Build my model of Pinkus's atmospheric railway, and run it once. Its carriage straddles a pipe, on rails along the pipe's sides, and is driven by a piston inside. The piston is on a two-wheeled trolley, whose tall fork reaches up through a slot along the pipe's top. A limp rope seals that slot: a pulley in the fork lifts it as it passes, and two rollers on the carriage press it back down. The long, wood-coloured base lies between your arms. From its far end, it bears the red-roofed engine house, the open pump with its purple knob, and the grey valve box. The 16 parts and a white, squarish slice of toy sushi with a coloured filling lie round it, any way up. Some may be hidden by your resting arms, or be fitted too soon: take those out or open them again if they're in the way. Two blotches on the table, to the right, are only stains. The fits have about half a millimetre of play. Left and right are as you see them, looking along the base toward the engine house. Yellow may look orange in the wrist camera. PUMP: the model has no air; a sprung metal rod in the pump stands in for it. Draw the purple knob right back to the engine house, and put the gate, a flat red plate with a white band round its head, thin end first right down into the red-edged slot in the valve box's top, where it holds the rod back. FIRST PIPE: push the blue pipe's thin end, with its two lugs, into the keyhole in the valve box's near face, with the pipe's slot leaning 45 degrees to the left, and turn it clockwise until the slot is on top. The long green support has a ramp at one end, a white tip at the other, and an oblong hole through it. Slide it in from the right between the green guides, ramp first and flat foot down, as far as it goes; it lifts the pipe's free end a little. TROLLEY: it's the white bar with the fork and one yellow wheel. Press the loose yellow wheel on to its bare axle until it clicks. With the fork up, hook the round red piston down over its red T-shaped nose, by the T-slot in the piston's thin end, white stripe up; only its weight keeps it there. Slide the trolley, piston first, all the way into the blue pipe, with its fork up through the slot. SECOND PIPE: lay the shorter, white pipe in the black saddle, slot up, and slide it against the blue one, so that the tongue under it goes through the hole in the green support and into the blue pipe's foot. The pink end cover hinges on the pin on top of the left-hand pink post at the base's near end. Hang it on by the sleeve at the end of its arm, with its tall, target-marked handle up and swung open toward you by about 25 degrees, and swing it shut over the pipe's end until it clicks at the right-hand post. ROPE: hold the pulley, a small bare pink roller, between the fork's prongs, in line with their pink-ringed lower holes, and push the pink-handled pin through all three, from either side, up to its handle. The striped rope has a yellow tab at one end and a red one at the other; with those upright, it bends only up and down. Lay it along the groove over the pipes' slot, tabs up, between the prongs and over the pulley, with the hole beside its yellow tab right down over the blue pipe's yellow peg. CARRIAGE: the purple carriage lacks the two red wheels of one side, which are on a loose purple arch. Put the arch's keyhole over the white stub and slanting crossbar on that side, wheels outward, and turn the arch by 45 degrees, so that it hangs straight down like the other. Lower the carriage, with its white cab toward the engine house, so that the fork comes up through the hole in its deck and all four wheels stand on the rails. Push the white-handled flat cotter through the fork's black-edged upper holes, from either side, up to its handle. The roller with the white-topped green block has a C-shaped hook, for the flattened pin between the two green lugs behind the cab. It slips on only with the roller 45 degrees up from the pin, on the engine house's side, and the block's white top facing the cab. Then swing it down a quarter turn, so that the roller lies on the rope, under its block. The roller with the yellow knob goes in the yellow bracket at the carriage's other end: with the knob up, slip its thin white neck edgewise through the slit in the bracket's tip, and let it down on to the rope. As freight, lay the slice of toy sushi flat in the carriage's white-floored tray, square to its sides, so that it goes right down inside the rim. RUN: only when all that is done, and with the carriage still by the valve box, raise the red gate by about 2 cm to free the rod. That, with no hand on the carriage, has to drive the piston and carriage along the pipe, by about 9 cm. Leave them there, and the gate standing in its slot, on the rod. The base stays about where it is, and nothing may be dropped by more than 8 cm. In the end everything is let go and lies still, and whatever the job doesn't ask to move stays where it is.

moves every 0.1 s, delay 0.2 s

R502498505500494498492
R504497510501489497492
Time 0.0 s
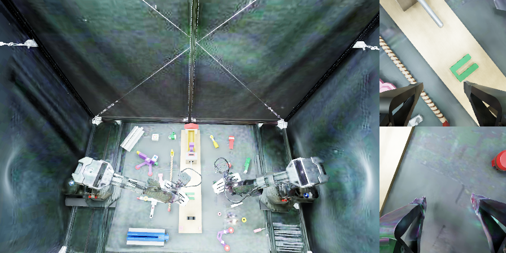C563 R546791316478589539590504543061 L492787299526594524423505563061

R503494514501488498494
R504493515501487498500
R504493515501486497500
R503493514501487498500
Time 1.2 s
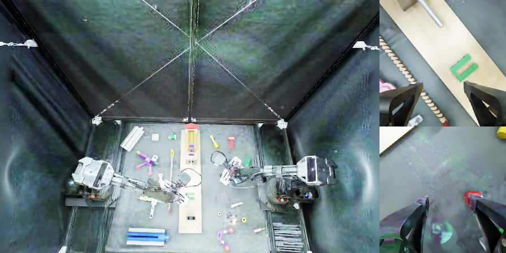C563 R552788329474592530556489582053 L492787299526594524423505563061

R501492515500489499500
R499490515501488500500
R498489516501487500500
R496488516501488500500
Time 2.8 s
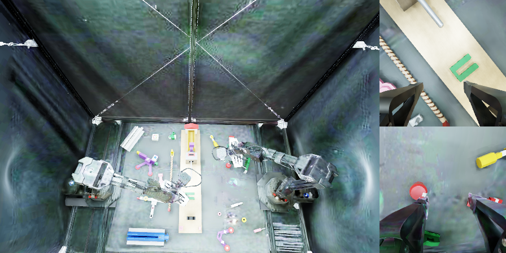C563 R560785348479597514484482597053 L492787299526594524423505563061

R499496517501488498500
R499496518501487498500
R499496518501488498500
R499497518501488498500
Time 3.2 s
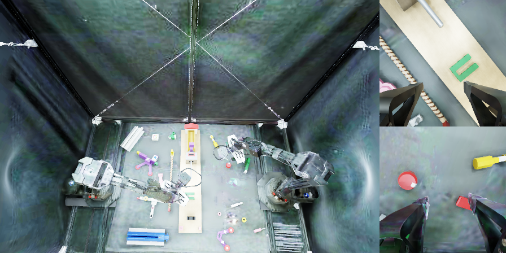C563 R562785353481598511466483592053 L492787299526594524423505563061

R500498518501487498500
R500498518502487498500
R500498518502488498500
R500498519502487498500
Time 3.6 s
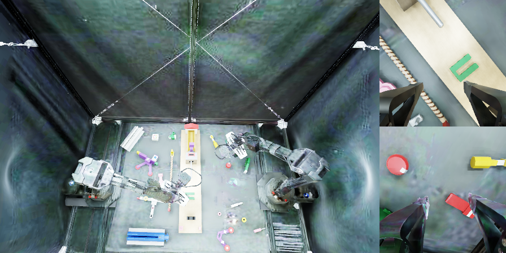C563 R563786358484598508449485585053 L492787299526594524423505563061

R500498518501487498500
R501498519501487497500
R501498519502487497500
R501499518502487497500
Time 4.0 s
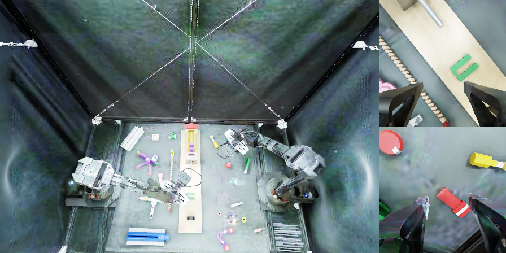C563 R565787363487599506434487574053 L492787299525594524423505563061

R501499519502487498500
R502499519502487498500
R502499519502487497500
R501498518502488497500
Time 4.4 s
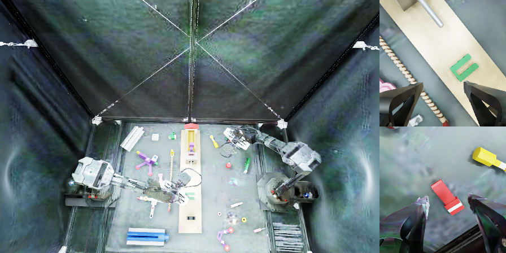C563 R567789368491599505421490561053 L492787299525594524423505563061

R500498517501488498500
R501498516501489498500
R501498515502491499500
R500497514502492499500
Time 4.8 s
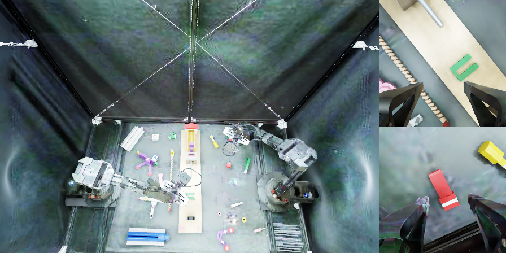C563 R568790373495600505412493546053 L492787299525594524423505563061

R499496513502493499500
R499496513502494499500
R499496512502494499500
R500496512502494499500
